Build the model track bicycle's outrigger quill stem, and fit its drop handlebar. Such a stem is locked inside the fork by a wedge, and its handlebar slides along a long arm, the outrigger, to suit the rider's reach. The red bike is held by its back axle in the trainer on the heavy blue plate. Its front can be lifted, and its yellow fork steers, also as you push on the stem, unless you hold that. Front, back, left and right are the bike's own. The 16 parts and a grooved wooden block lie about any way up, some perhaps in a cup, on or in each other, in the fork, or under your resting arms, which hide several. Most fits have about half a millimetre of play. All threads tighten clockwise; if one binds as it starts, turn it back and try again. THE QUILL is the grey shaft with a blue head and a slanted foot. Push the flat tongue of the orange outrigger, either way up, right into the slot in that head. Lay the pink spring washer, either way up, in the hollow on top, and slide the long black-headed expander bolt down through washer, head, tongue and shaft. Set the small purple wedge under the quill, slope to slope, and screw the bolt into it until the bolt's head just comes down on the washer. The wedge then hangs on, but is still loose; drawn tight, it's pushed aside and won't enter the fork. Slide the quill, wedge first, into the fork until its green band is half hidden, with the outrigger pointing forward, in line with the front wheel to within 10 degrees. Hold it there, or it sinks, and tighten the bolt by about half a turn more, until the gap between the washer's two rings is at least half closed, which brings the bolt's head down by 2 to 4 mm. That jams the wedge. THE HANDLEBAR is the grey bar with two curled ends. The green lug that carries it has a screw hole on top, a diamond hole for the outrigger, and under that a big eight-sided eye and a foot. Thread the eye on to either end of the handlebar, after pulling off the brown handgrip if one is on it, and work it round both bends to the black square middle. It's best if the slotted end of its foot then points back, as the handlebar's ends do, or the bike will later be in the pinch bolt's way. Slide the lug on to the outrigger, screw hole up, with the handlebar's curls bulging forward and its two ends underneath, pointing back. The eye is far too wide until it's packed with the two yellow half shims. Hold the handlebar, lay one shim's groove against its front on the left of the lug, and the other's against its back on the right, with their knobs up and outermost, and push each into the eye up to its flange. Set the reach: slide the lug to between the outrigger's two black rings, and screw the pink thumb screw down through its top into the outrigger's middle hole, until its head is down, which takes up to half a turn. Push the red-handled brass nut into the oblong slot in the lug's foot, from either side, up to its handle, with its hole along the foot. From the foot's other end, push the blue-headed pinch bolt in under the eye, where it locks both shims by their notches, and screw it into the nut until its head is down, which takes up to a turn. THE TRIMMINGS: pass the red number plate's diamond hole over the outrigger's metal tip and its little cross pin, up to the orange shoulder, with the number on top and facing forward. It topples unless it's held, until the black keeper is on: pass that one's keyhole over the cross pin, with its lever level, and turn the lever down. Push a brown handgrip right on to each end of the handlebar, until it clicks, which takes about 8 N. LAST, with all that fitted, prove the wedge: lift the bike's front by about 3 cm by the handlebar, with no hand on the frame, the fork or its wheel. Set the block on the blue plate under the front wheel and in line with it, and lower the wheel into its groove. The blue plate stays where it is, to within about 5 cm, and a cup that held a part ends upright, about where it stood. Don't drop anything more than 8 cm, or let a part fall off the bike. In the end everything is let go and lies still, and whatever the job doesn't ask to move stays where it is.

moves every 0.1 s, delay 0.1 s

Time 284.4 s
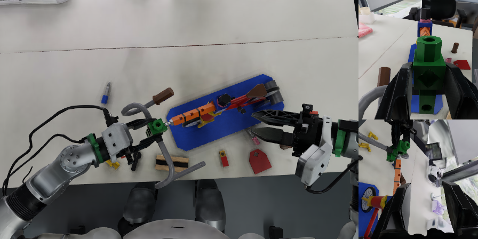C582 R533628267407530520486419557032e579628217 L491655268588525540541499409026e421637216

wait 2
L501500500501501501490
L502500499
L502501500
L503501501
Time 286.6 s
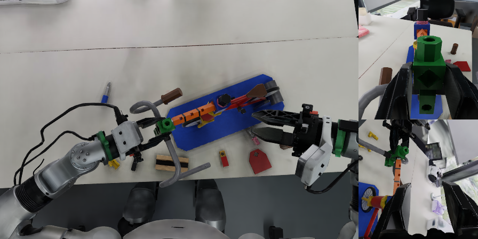C582 R533628267407530520486419557032e579628217 L496656269589525538540500408026e421642221

L505501502
L506502503
L505502503
L505502502
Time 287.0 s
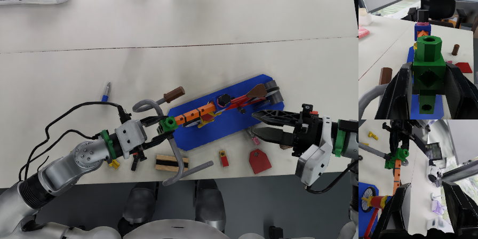C582 R533628267407530520486419557032e579628217 L497656270589525539540500408026e422644223

L505502503
L506502503
L506502503
L507502504
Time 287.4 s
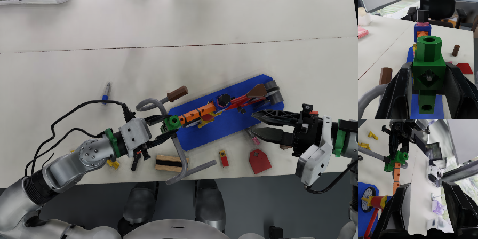C582 R533628267407530520486419557032e579628217 L499657271589525539540500408026e423646226

L506502503
L506502503
L506502503
L506502503
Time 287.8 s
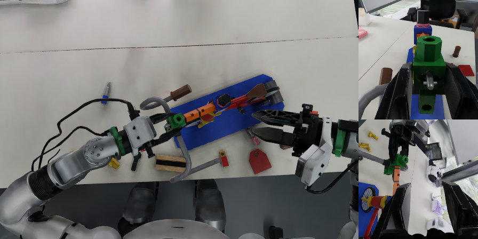C582 R533628267407530520486419557032e579628217 L502658272589525539540500408026e424647228

L507503503
L507503504
L506503503
L506502503
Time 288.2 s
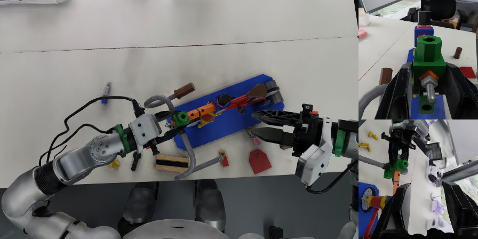C582 R533628267407530520486419557032e579628217 L504658273589525539540500408026e426649231

L507502503
L507503503
L506503503
L507503504
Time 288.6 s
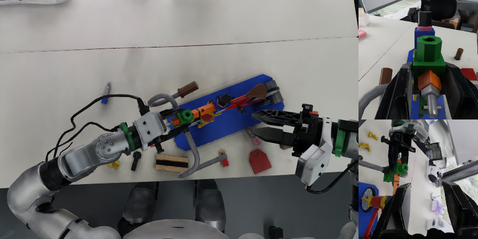C582 R533628267407530520486419557032e579628217 L506659274589525539540500408026e427650233

L506502503
L506503503
L507503503
L507503503
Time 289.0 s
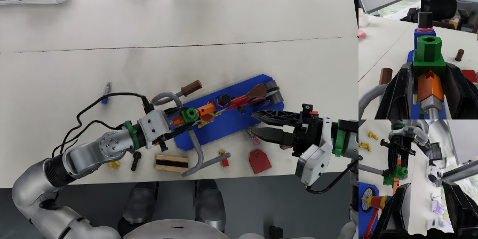C582 R533628267407530520486419557032e579628217 L508660275589525539540500408026e429652235

L504502502
hold
hold
hold
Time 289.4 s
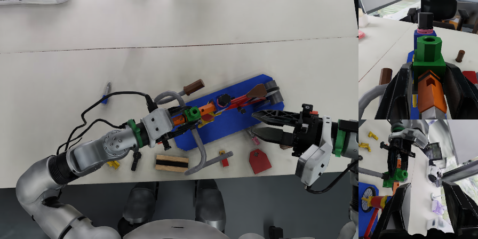C582 R533628267407530520486419557032e579628217 L510660276589525539540500408026e430652237

R508513503495504499500
R515526507490509498500
R515525506491509498500
R515526505491509497500
R517530504489510497500
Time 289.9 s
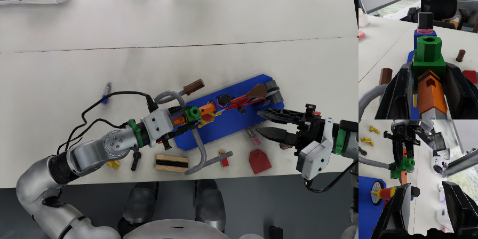C582 R538635269409534525490425565032e579629215 L510660276589525539540500408026e430652237

R515526503491508498500
R515528502490509499500
R516531501489510500500
R515528500490509500500
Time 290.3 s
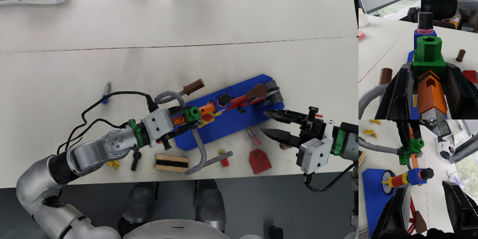C582 R543644270413539531497434575032e580630213 L510660276589525539540501408026e430652237

R512529499491510503500
R512533499491512506500
R508525498494509505500
R504519499496508508500
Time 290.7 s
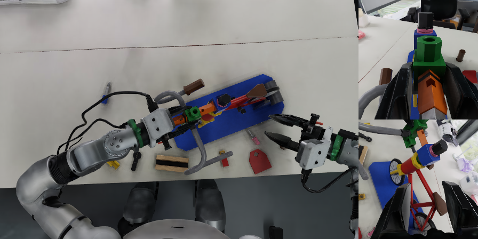C582 R548656270416540537510444582032e580631211 L510660276589525539540501408026e430652237

R503517499497510512500
R503517498497512516500
R501512498498512518500
R503511496496513517500
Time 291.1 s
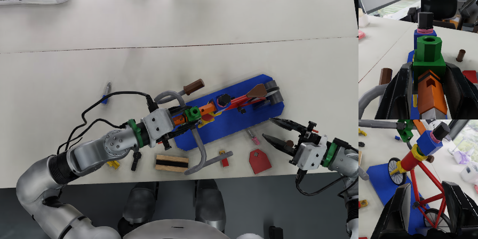C582 R549662270416530546528451582032e581632211 L510660276589525539540501408026e430652237

R505513494494514515500
R507518489490514511500
R509523485486513508500
R508529481483511504500
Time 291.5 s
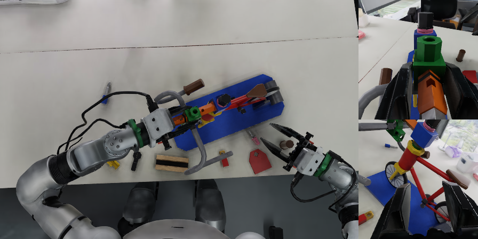C582 R550668267421522557547464580032e581633210 L510660276589525539540501408026e430652237

R507532479481510502500
R507537479480509499500
R507540479479508498500
R505529485486505498500
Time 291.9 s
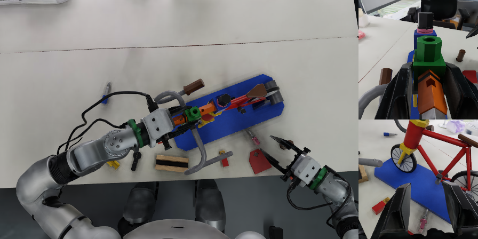C582 R553679261427532560558482579032e581632208 L510660276589525539540501408026e430652237

R505530488488507499500
R506536490487510499500
R506533490488509499500
R508532493491510500500
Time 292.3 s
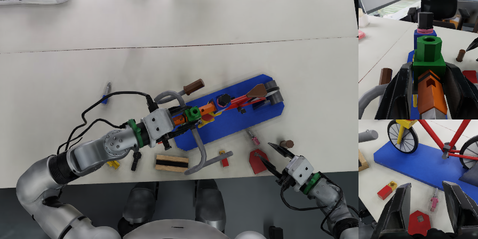C582 R554689259433542561565493576032e581635209 L510660276589525539540501408026e430652237

R508531495493511500500
R509530497494512500500
R510520498496510499500
R508517497497509499500
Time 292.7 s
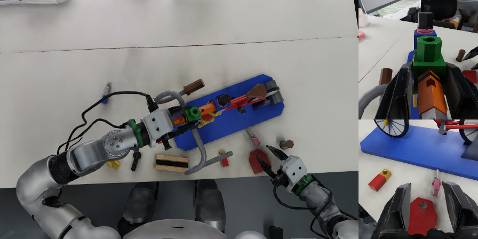C582 R556699258440546566573498568032e582639213 L510660276589525539540501408026e430652237

R508515496497508499500
R506514495497507500500e501509497
R506512495498506500500e501507496
R505509498499505499500
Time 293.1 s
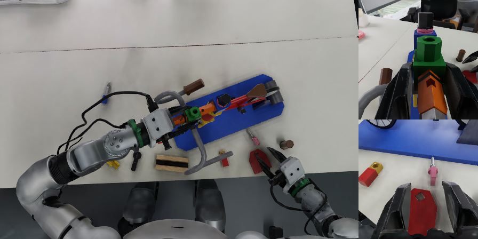C582 R557705257446548569579501561032e582643214 L510660276589525539540501408026e430652237

R503506502500504499500
R504509497498504499500
R504511495497504500500
R504508495498503500500
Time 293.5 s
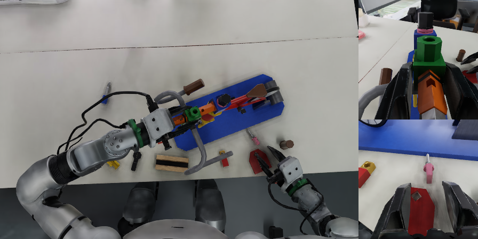C582 R558707259450548572582500557032e582645214 L510660276589525539540501408026e430652237

R503504495
R503502495
R502502494
R502503494
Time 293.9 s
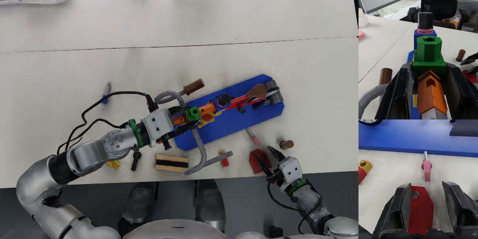C582 R558708259451547573583500555032e582646214 L510660276589525539540501408026e430652237

R502503494
R501502495
R501501497
R500501498
hold
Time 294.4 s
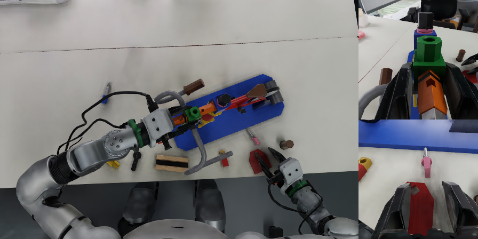C582 R559708258451548573583501555032e582646214 L510660276589525539540501408026e430652237

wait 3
R497503507
R494505513501500500500
R492506517
R494504515502500500500
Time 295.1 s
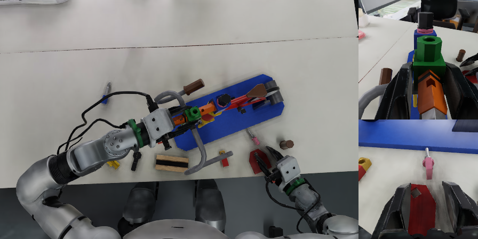C582 R557710260451549572583501556032e582647215 L510660276589525539540501408026e430652237

R496504513
R496504511
R496503511
R496502511
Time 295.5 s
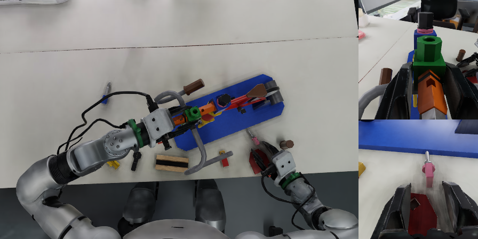C582 R556712263451549572583500556032e581650217 L510660276589525539540501408026e430652237

R497501508
R497501508
R496502509
R496502509
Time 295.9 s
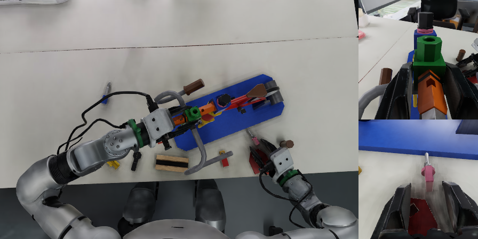C582 R555713264451549572583500556032e581651218 L510660276589525539540501408026e430652237

R498501507
R499501504
R499500503
R499500503
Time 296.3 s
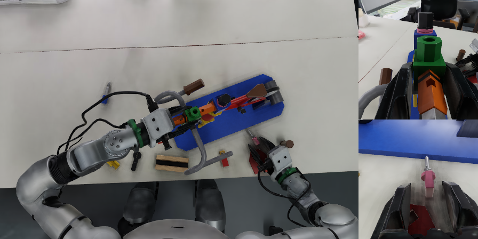C582 R554713266451548573583500556032e580651218 L510660276589525539540501408026e430652237

R499500503
R499500502
hold
R500500501500501500468
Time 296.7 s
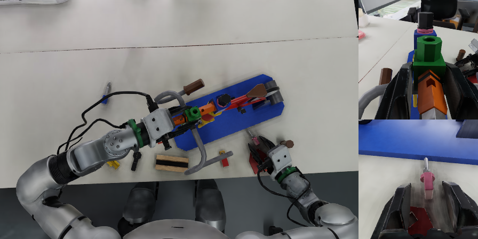C582 R554713266451548573583500556032e580651219 L510660276589525539540501408026e430652237

R500500501500501500468
R500500500500500500482
R499500500500500500494
R500500500500500500494
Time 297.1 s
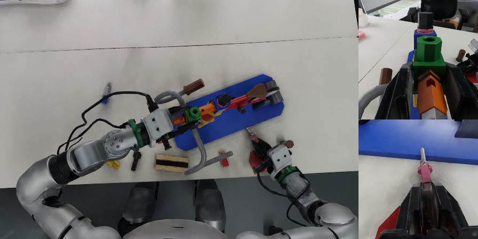C582 R554713267452548573583499555008e580651219 L510660276589525539540501408026e430652237

R500500500500500500494
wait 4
R499490500
R499481499
R498474499503495498494
R496475498505491496494
